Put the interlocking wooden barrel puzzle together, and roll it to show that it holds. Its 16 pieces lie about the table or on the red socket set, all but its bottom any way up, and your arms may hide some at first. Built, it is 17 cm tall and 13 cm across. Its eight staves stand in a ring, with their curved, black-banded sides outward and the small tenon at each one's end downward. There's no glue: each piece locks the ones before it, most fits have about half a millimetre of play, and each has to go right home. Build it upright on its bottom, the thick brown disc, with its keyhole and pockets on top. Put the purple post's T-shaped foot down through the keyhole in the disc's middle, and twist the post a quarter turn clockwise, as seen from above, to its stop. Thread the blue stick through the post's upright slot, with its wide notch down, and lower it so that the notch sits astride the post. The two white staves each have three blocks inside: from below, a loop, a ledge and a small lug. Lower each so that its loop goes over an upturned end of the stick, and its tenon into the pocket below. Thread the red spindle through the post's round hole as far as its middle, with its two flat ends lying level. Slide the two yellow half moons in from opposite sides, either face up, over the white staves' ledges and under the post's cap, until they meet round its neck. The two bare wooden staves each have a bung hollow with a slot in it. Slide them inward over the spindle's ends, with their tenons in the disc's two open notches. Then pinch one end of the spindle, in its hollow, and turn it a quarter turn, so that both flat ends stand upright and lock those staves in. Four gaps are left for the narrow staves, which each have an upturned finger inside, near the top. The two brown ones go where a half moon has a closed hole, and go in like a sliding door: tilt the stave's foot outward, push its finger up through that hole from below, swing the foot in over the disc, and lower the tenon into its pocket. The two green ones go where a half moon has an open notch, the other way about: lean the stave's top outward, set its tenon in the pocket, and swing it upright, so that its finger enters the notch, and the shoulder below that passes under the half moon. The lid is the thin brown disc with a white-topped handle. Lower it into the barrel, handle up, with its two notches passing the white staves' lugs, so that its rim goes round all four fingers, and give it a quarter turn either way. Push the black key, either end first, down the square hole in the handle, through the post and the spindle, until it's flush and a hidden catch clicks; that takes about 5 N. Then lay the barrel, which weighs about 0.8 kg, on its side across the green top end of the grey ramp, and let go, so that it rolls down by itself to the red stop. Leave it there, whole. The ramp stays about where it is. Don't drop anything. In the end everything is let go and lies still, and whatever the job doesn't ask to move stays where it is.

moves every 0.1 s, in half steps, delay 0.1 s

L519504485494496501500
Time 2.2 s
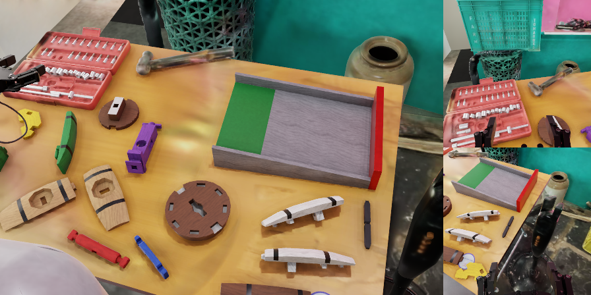C552 R568636302483557580598503519070e517611198 L396635415544527585589499454071e370626276

L539508473487492505500
L575516450479490507473
L593520438475488508473
L604530432475488506483
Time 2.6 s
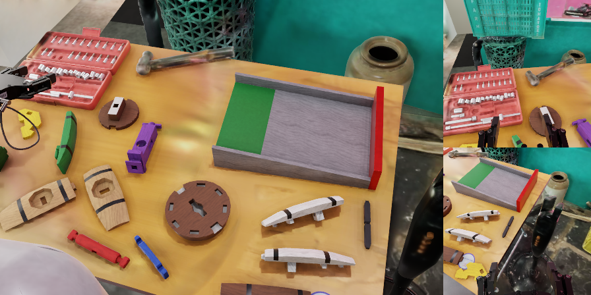C552 R568636302483557580598503519070e517611198 L404639408535540585593498462054e376628272

L600540435475488508500
L597552437475488506500
L595556440475488506500
L589564441475488506500e562498484
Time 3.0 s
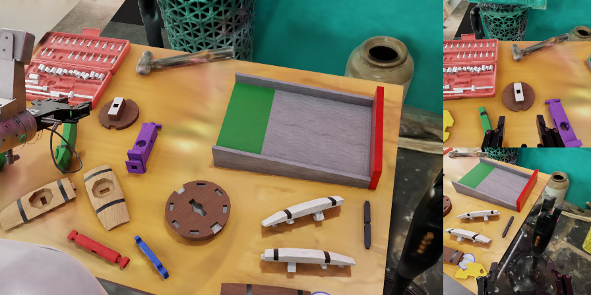C552 R568636302483557580598503519070e517611198 L422648395523557579596499473044e391630267

L590570443477490505500e556496485
L575572450479492507500
L568566456482492504500
L548550467486494503500
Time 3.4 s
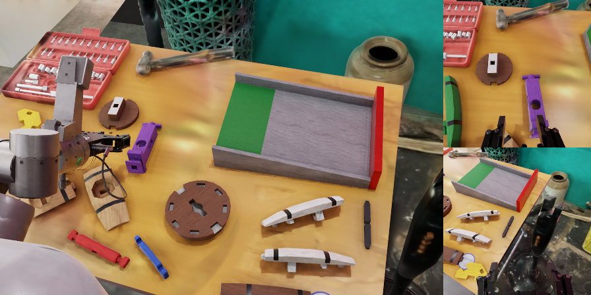C552 R568636302483557580598503519070e517611198 L437662385513569571598500482044e403629264

L536536476490498502500
L518516490
L510504498
hold
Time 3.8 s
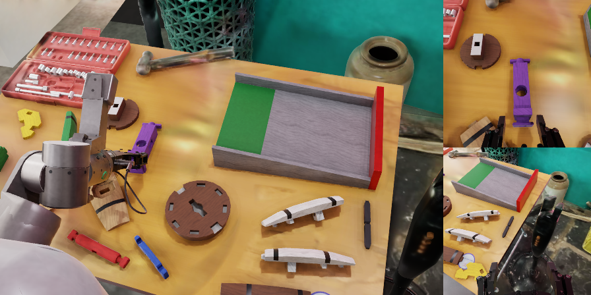C552 R568636302483557580598503519070e517611198 L442668381510574567599501485044e405629264

hold
L508518519
L512538534
L505536530
L500522518e474504532
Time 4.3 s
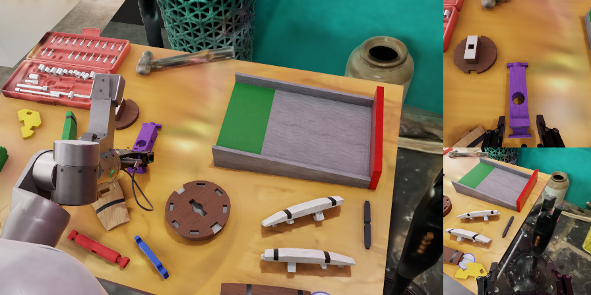C552 R568636302483557580598503519070e517611198 L444673385511574567599500484044e405629267

L499514515e466504530
L497512515
L501512512
L501512512
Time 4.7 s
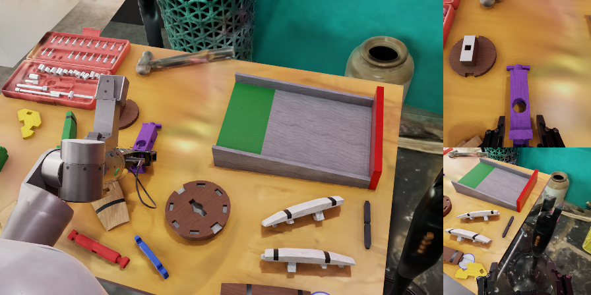C552 R568636302483557580598503519070e517611198 L444676388510574567599500485044e401629273

L500510510e473500526
L500508508e465502528
L495504507500500502460
L500500502500500500460
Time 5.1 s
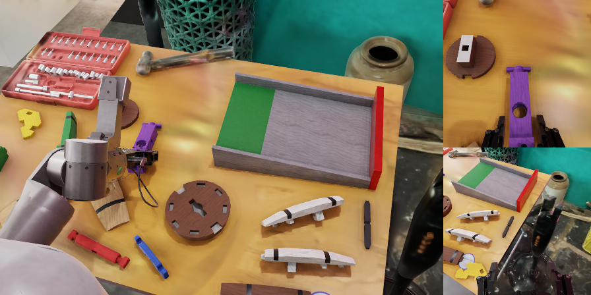C552 R568636302483557580598503519070e517611198 L444678389511574567599500485038e398630276

L498500500500500500470
L498500500500500500473
L500500500500500500473
L500500500500500500473
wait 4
R483504508499496504500 L500488500
R465508518497492507500 L500478500
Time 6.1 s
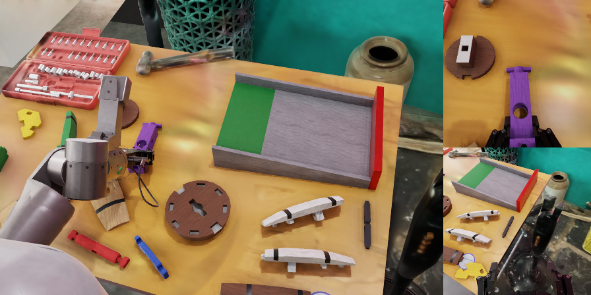C552 R568636302482558580598504519070e518610198 L444678390510574566599500485028e398629277

R440514532494484512500e534478486 L498462502
R421516540493480514500e548472485 L500452502e483500516
R412524536491476516500 L502442502506514509490e449498528
R413522540491478516500 L499438504515532519490
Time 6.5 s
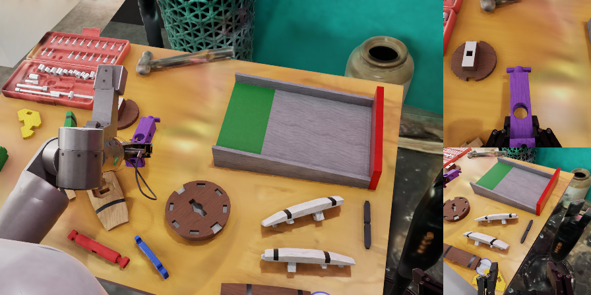C552 R555639308469558575595513529070e524608197 L445670389511574566599500483028e395629279

R415520543493478516500e554488514 L507460494520556534490
R416518545495478515500e562486519 L511482485525574548490
R416524537491478516500 L515490474525582556490
R417522539491478516500 L516486470525582558490
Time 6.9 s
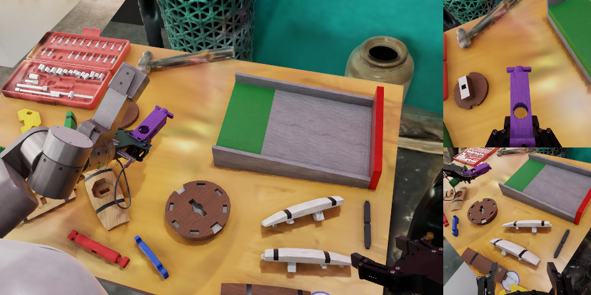C552 R538643317451557566587526542070e534607201 L447664387522569569579529446028e373623290

R417518543493478516500 L520474471529580557490
R418518545493480516500e548510557 L523466472531580555490
R418518545494480518500e546510561 L521466473531580555490
R419520543493478516500 L512468479533580556490
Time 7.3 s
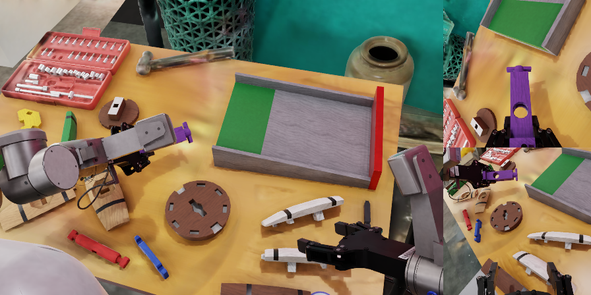C552 R518648326433553552574541554070e542610213 L453658379537567565510566426028e354601311

R429516540495480513500 L510472481533580556490
R435510537495482513500 L509474486533578554490
R453508529496488509500 L515476484535578554490
R466504522497492507500 L521478483536578553490
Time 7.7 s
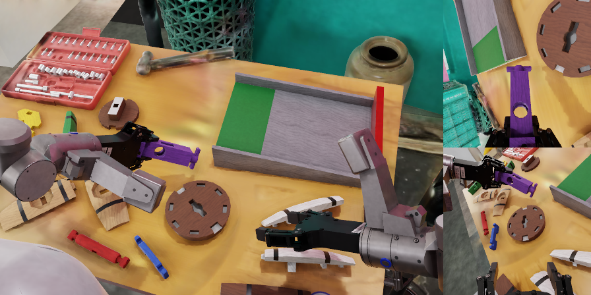C552 R506651332424549542564549560070e546613223 L456654375545569557451573452028e351582322

R482502512e516494517 L534476476536576551490
R495500505e518488506 L544476470538578549490
L554474459541580546490e542446534
L557476454541580546490e550450532
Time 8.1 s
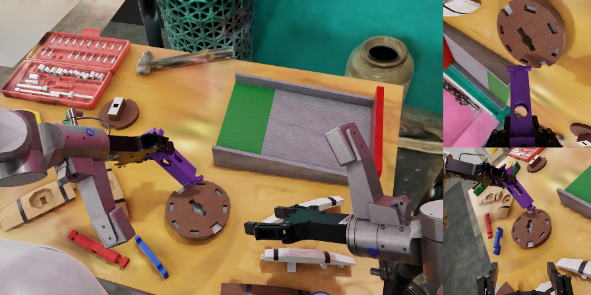C552 R503651334421547540561551561070e548613227 L464650369550572549415551511028e357567331

L554482449541578546490
L546484451543578548490
L530496459533560538490
Re512490499 L521504473525542527490
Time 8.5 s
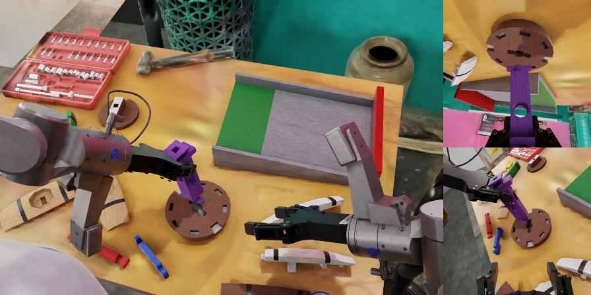C552 R503651334421547540561551561070e548613227 L473648358550576542427511567028e368557336

Re514488499 L509520486511520514490
L505526497503504503490
L498526500
L500522498e498522500
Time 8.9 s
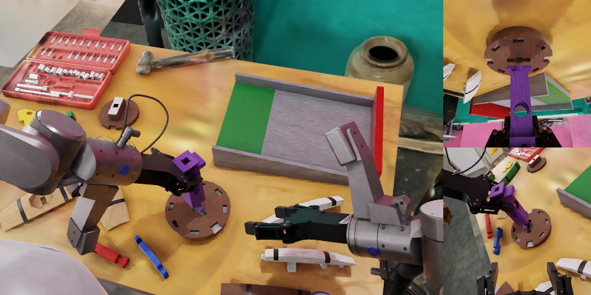C552 R503651334421547540561551561070e550611227 L475651356549577541436499577028e375555338

L500512500e496516499
hold
hold
hold
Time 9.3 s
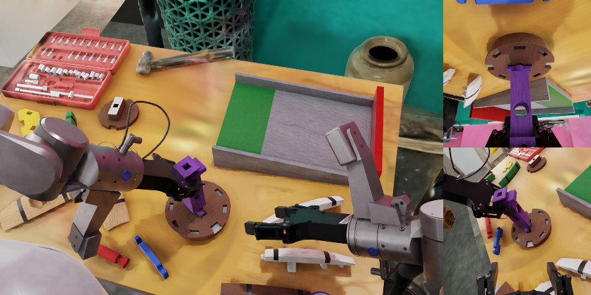C552 R503651334421547540561551561070e550611227 L475653355549577541436499577028e375557338

L503496505
L504494507500498498490
L503500505
L500506502
L500508498
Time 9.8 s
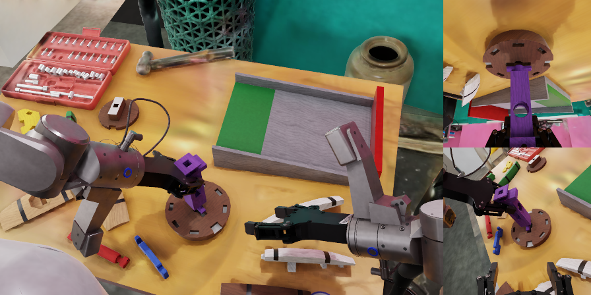C552 R503651334421547540561551561070e550611227 L476653357549577542435500576028e375557338

L500508498
L500510498
L502510500
L502512498
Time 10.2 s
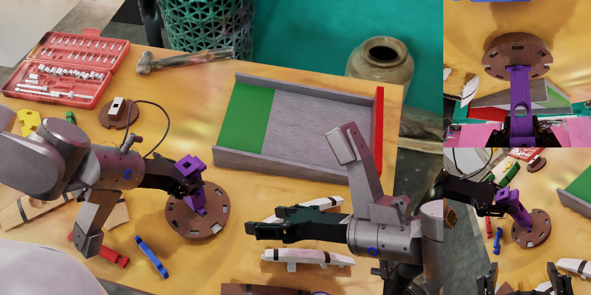C552 R503651334421547540561551561070e550611227 L475654357549577542435500576028e375558338

L500514498
L498510498500486500490
L498506500500474500490
L505504493500472498490
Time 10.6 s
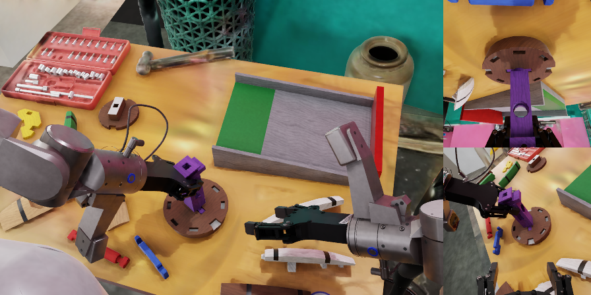C552 R503651334421547540561551561070e550611227 L474656358544577547427499569028e377561339

L506502490498472498490
L504502491498470500490
L505500493500470500490
L507500492500472498490
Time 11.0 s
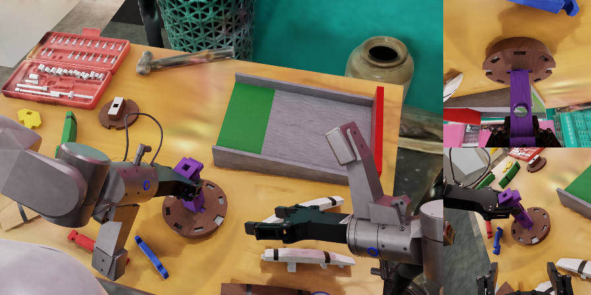C552 R503651334421547540561551561070e550611227 L474657358533577555415499553028e382565339

L505500495500470498490
L505504495498486498490
L507506494498504498490
L502510500e507486503
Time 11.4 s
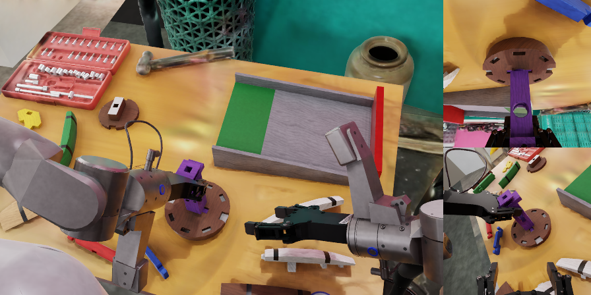C552 R503651334421547540561551561070e550611227 L475657357526577559408500540028e387569339

L498514500e515486503
L500506502
hold
hold
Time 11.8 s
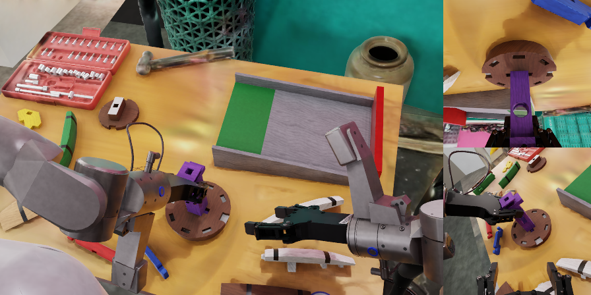C552 R503651334421547540561551561070e550611227 L475658357527577558409500541028e388567340

hold
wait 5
L500504500500516500490
L502506500500532500490
L496504499500536502490
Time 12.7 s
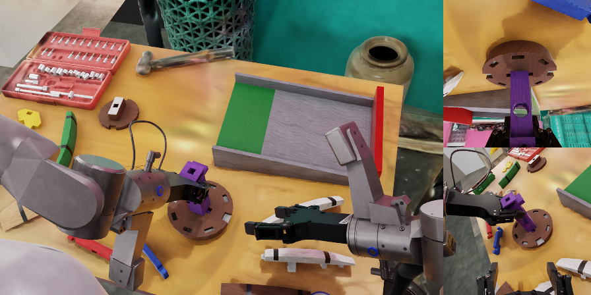C552 R503651334421547540561551561070e550611227 L476658357532576556413501549028e386566340

L494504499500538502490
L494504499500538502490
L492504500498536502490
L492504500498536502490
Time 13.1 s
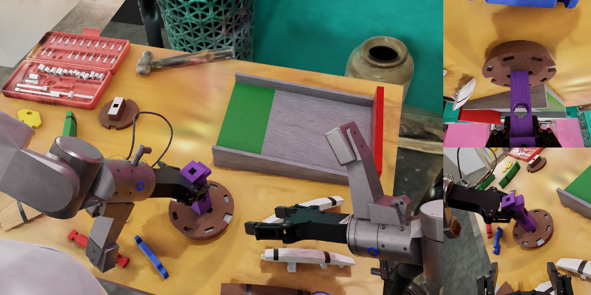C552 R503651334421547540561551561070e550611227 L477658357547576545430501572028e380560339

L492504500500536502490
L492504502500536502490e472496494
L493504504501536504490e472502494
L495504503500534502490
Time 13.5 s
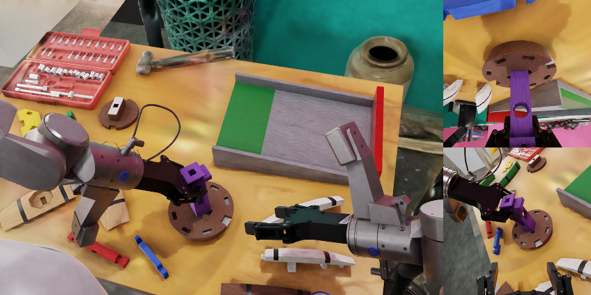C552 R503651334421547540561551561070e550611227 L477658356558576530454500589028e375556338

L495502503500534502490
L495502503500536502490
L495504503500536502490e496504499
L495502505500536502490e496512499
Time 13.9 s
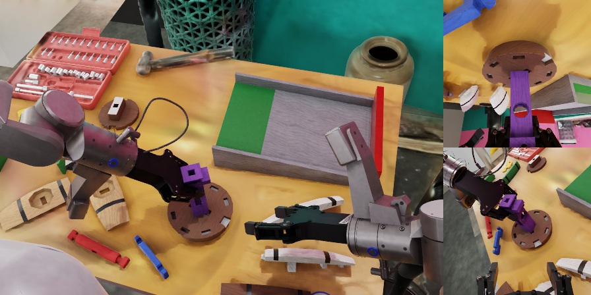C552 R503651334421547540561551561070e550611227 L477658355563576513481500598028e374555338

L497502505500534500490
L499502504500534500490
L500502502500536500490
L498502502502538502490
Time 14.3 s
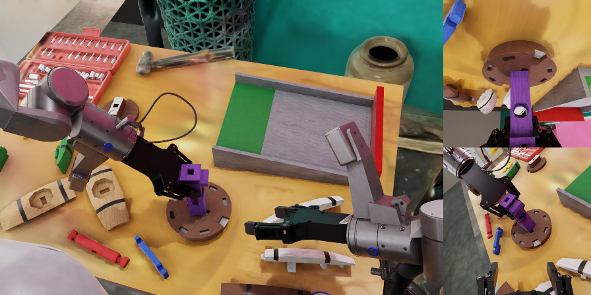C552 R503651334421547540561551561070e550611227 L477658355564576492511501599028e376556339

L498502502502538502490e522520505
L500502502500536500490e523526503
L502502502498534498490
L502502502500536500490
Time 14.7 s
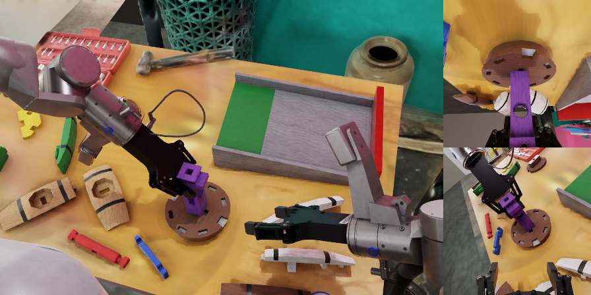C552 R503651334421547540561551561070e550611227 L476658354560577477536500593028e381559339

L504502501502538500490
L502502502502538500490
L502502502502536500490
L502502502500536500490
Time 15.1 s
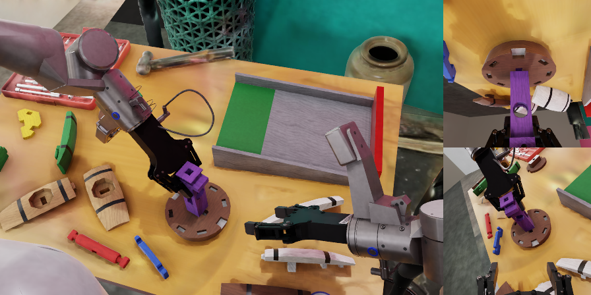C552 R503651334421547540561551561070e550611227 L476658354551577461561500580028e391562340

L504502499500538500490e558538493
L506502501502520500490
L509502502
hold
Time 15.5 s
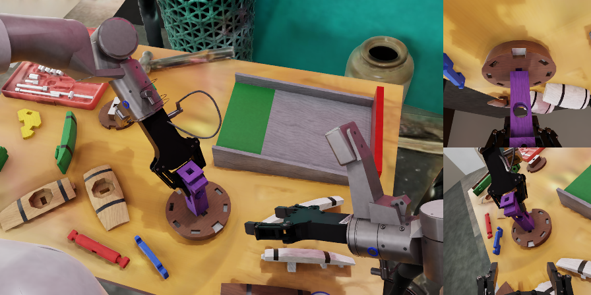C552 R503651334421547540561551561070e550611227 L476658354542577452575500566028e400567339

hold
L500500500500500500514
L500500500500500500513
L493498508500500500511
L487496515
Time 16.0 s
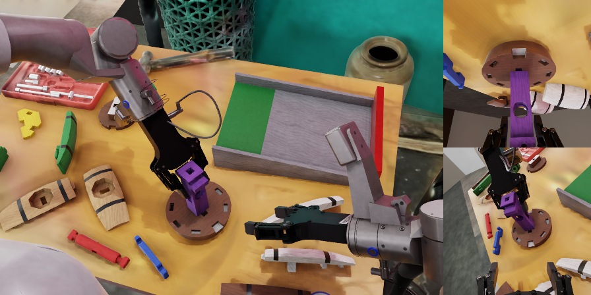C552 R503651334421547540561551561070e550611227 L476658354542577452575500566038e400567339

L477492528
L469490536
L461488548
L458488550
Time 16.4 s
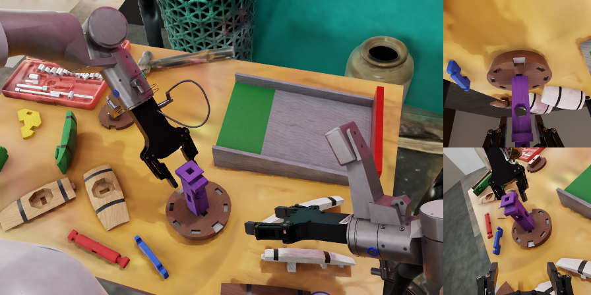C552 R503651334421547540561551561070e550611227 L470657360542577452575500566040e399568339

L451504521504500501500
L450520487507500505500
L436534445508504508485
L432544423510504510485
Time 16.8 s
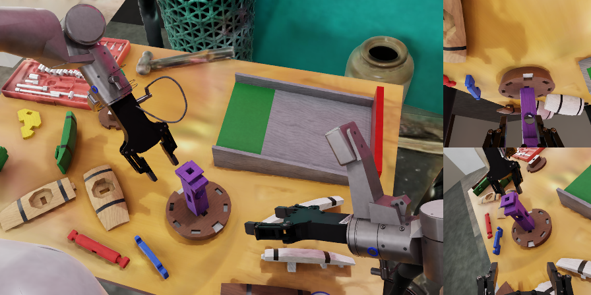C552 R503651334421547540561551561070e550611227 L460659362541580456575499566037e392566340

L434540416508504510491
L442534425507504511500
L457524446506504507500
L469518460503504503500
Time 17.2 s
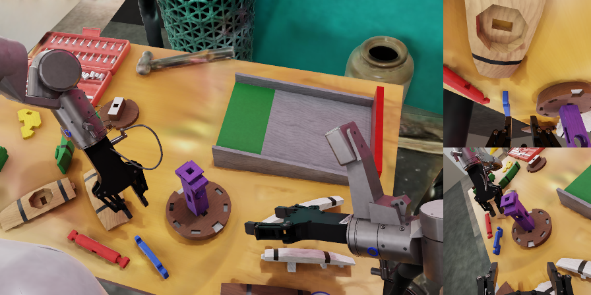C552 R503651334421547540561551561070e550611227 L448668348534586461576499565026e380558339

L485508479
L494502491
L500498500
hold
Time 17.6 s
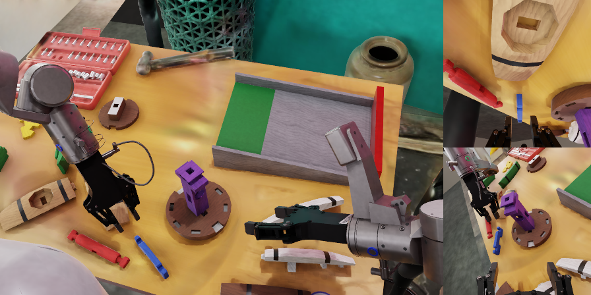C552 R503651334421547540561551561070e550611227 L445670345533586461577500564026e378557339

L508520490
L516544480
L513540477
L507526484
L505518493
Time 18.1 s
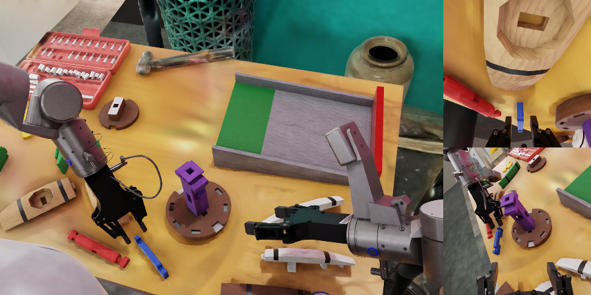C552 R503651334421547540561551561070e550611227 L448676342533586461577499564026e380561339

L504516491
L504516491
L504516491
L505514493
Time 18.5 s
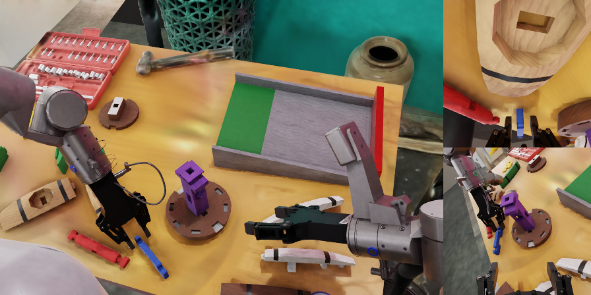C552 R503651334421547540561551561070e550611227 L449679341533586462577499564026e381563339

L503510493
L501506496500500502474
L500502498500500502474
L502500498500500500486
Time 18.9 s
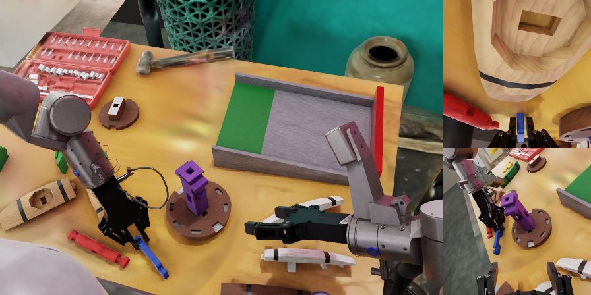C552 R503651334421547540561551561070e550611227 L449681340532587462577500564012e382564339

L500500498500500500492
L500500498500500500492
L500500498500500500492
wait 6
L500490500
L500478500
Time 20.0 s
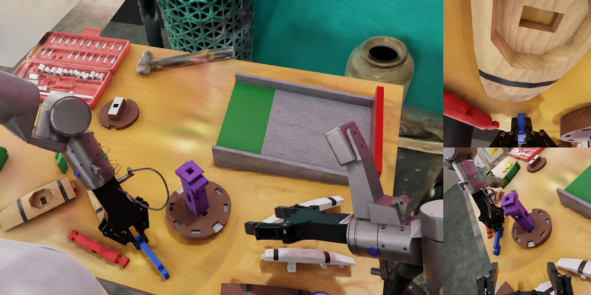C552 R503651334421547540561551561070e550611227 L449680340532587462577500564010e382563339

L500462502
L502450502
L504444501500488498492
L506442499500476498492
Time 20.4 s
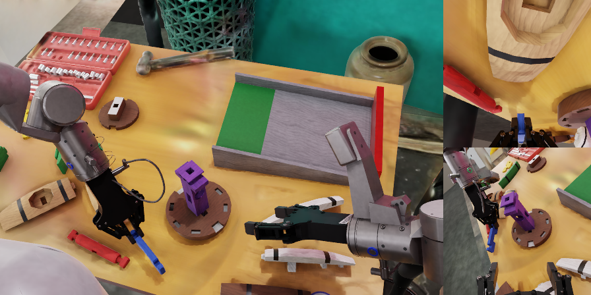C552 R503651334421547540561551561070e550611227 L449673340533587462576500566010e378558339

L505462495502454500492
L508482492502434498492
L502492483498428498492e409524467
L502494481498430498491e412538462
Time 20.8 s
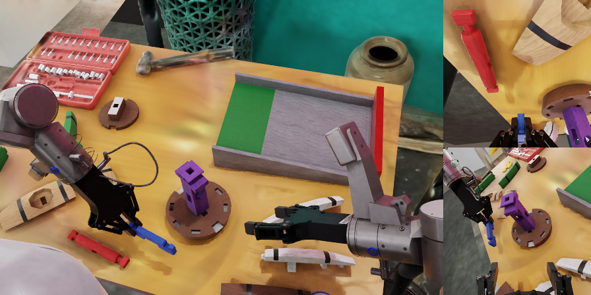C552 R503651334421547540561551561070e550611228 L450667340544587479544499590010e367554335

L510492479497430497492
L507494478497430497491
L506494480497430497491
L503496479497430497491
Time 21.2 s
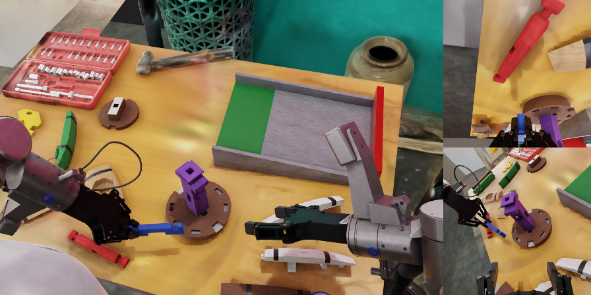C552 R503651334421547540561551561070e550611228 L450667339549587506491498600010e353562329

L505496478497430497491
L507496476498430498491
L515496484498448498491
L522498489497466497491e518548500
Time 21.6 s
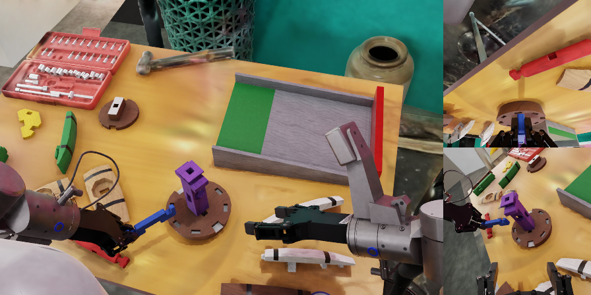C552 R503651334421547540561551561070e550611228 L450666337540587530442498582010e350572325

L524498507499482496491e517532502
L529500510
L522498518
L518498515
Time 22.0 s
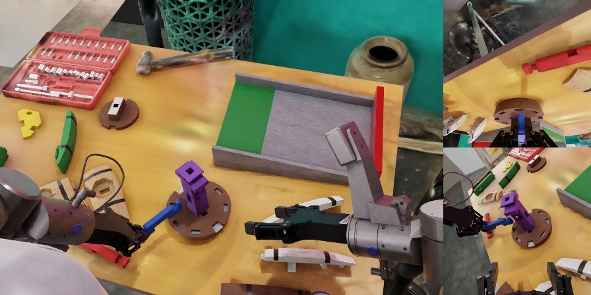C552 R503651334421547540561551561070e550611228 L454666338537586534433500574010e353577326

L510498508
L505498505
L504498501
L504498501
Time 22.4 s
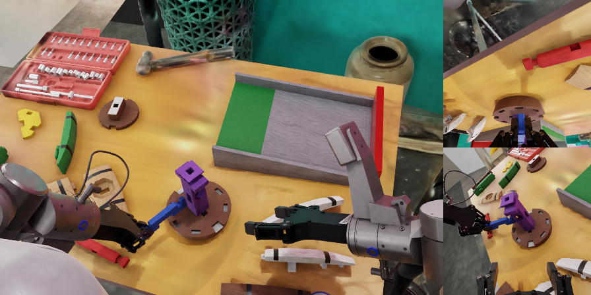C552 R503651334421547540561551561070e550611228 L455666339538586534433500574010e355578327

L502498502
hold
L503498503
L503498503
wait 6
L504500499
L508498500498500498491
L509498502
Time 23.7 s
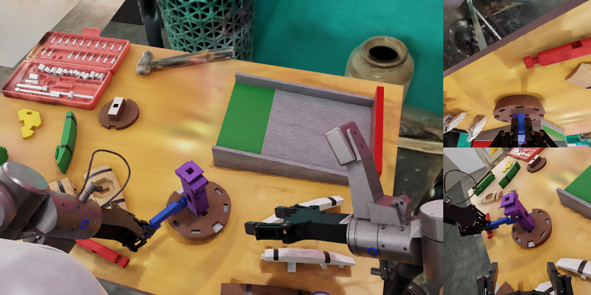C552 R503651334421547540561551561070e550611228 L456666339538586533433501574010e355578327

L508500507
L508500507
L505500505
L508500507
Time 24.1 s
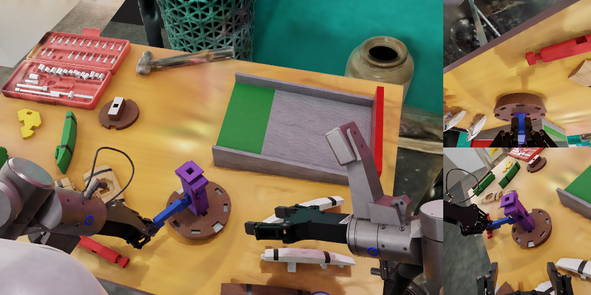C552 R503651334421547540561551561070e550611228 L457666340538586533433501574010e356578328

L510500508
L508500507
L503500503
hold
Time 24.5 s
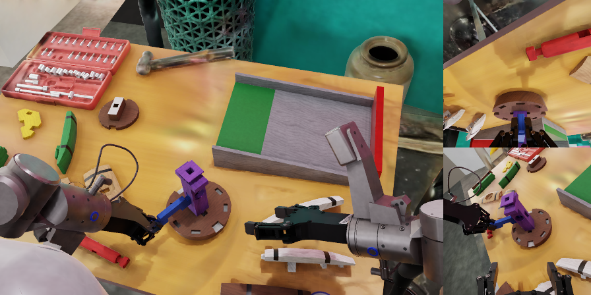C552 R503651334421547540561551561070e550611228 L459666341538586533433501574010e358578329

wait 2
L508500507
L515500513
L518498516500502500491
L518500518
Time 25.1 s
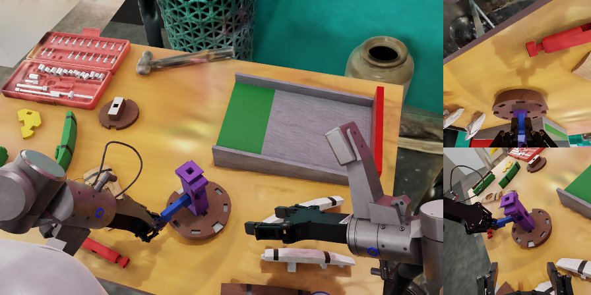C552 R503651334421547540561551561070e550611228 L461666343538586532434501575010e360578330

L518500518
L518500516
L516500515
L513500513500502500491
